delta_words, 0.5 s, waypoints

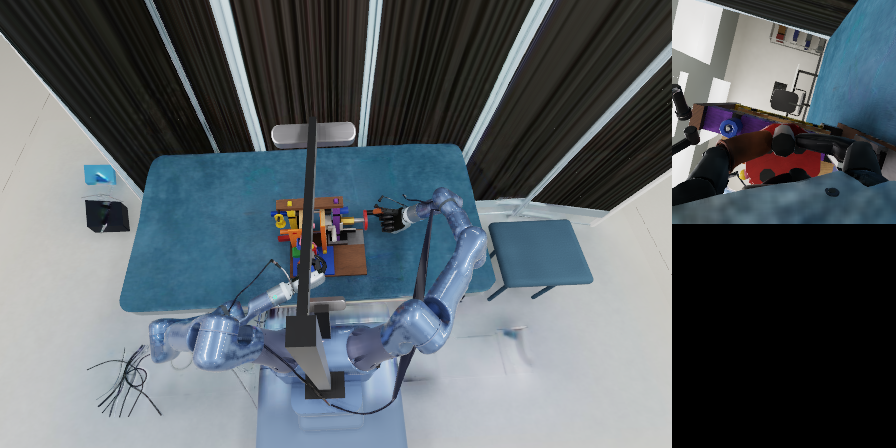R 127 1110 647, -96 -9 28, -1 97 26, 17, tips 3 103 107, -8 119 132, -13 79 74, -29 85 66, -47 88 59. L -91 1090 467, -5 26 96, 100 1 5, 19, tips -3 103 109, 14 124 133, 23 76 91, 36 82 75, 55 87 71. Camera 1265, -1 88 48, 100 1 0

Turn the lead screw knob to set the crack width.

R left 2 down 17 near 3 tipaway 0 close 17r500500500l500500500 L right 1 up 1 tipaway 0 close 19t500500500i500499500r500500500
